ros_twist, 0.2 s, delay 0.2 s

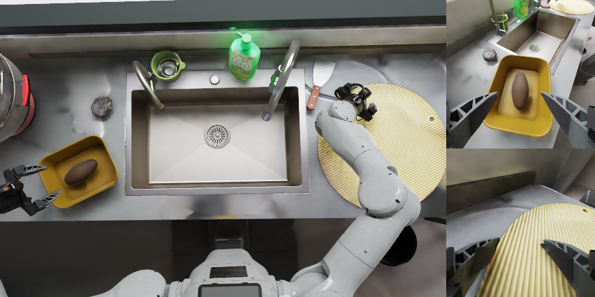R 561 -484 195, 44 -64 -63, -77 -63 11, 79. L 292 545 336, 35 -54 -77, -84 -55 0, 78. Camera 303 -2 1316, 8 1 -100, -2 -100 -1

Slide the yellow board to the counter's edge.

right_twist: {linear: {x: -0.154, y: 0.012, z: 0.002}, angular: {x: 0.03, y: 0.04, z: 0.01}}
right_gripper: {position: 0.079}
left_twist: {linear: {x: 0.000, y: 0.000, z: 0.000}, angular: {x: 0.00, y: 0.00, z: 0.00}}
left_gripper: {position: 0.079}
